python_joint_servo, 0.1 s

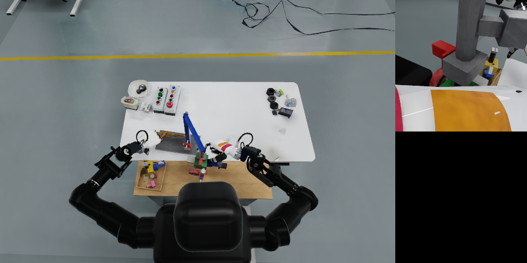R joints 36 -34 49 110 -71 24 -21, 343 -26 233, -38 84 -38, 88 46 13, 33, tips -71 110 181, -80 172 201, -69 120 144, -87 119 134, -108 124 126. L joints -52 55 -22 -89 131 -13 -17, 430 267 121, -13 4 -99, 81 -58 -13, 89, tips -1 117 175, -3 225 176, 17 144 132, 32 153 122, 53 161 116. Camera -15 8 1237, 44 1 -90, 1 -100 -1
right.servo_j([0.627, -0.600, 0.853, 1.920, -1.247, 0.412, -0.360])
right.gripper.move(0.033)
right.move_thumb(-0.071, 0.110, 0.181)
right.move_index(-0.080, 0.172, 0.201)
right.move_middle(-0.069, 0.120, 0.144)
right.move_ring(-0.087, 0.119, 0.134)
right.move_little(-0.108, 0.124, 0.126)
left.servo_j([-0.916, 0.967, -0.378, -1.548, 2.291, -0.235, -0.298])
left.gripper.move(0.089)
left.move_thumb(-0.001, 0.117, 0.175)
left.move_index(-0.003, 0.225, 0.176)
left.move_middle(0.017, 0.144, 0.132)
left.move_ring(0.032, 0.153, 0.122)
left.move_little(0.053, 0.161, 0.116)

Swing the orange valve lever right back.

right.gripper.move(0.037)
right.move_index(-0.080, 0.171, 0.201)
left.servo_j([-0.933, 0.960, -0.376, -1.481, 2.297, -0.202, -0.339])
left.gripper.move(0.094)
left.move_thumb(-0.001, 0.118, 0.175)
left.move_index(-0.003, 0.225, 0.177)
